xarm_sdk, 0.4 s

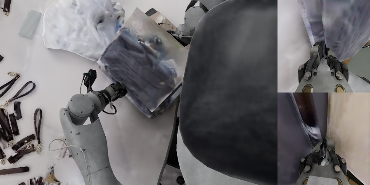R 212 -266 71, 37 57 -73, -39 -61 -68, 0. L 332 -126 97, -38 -63 -67, -35 -57 74, 0. Camera 217 62 944, 6 -21 -98, -96 -27 0
right.set_servo_cartesian([211.8, -265.8, 70.8, -136.9, 0.0, -32.7])
right.set_gripper_position(0)
left.set_servo_cartesian([331.7, -126.0, 96.7, 132.1, 0.0, -31.2])
left.set_gripper_position(0)

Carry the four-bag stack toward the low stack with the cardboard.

right.set_servo_cartesian([211.6, -265.7, 70.3, -139.1, -0.2, -33.5])
left.set_servo_cartesian([337.8, -115.7, 92.8, 133.3, 0.0, -31.2])
